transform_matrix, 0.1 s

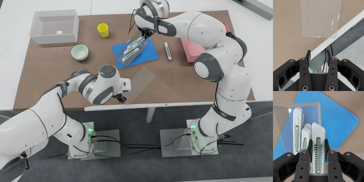R 585 -46 141, 0 3 -100, -70 -71 -2, 23. L 171 137 91, 0 0 -100, -66 -75 0, 41. Camera -156 20 1026, 37 0 -93, -4 -100 -2
right matrix: 0.715 -0.699 -0.004 0.585 -0.699 -0.715 0.027 -0.046 -0.022 -0.016 -1.000 0.141; gripper: 0.023
left matrix: 0.749 -0.662 -0.002 0.171 -0.662 -0.749 0.002 0.137 -0.003 0.000 -1.000 0.091; gripper: 0.041

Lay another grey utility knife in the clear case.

right matrix: 0.629 -0.778 -0.011 0.621 -0.778 -0.629 -0.005 -0.019 -0.003 0.011 -1.000 0.120; gripper: 0.000
left matrix: 0.750 -0.662 -0.003 0.171 -0.662 -0.750 0.001 0.137 -0.003 0.001 -1.000 0.091
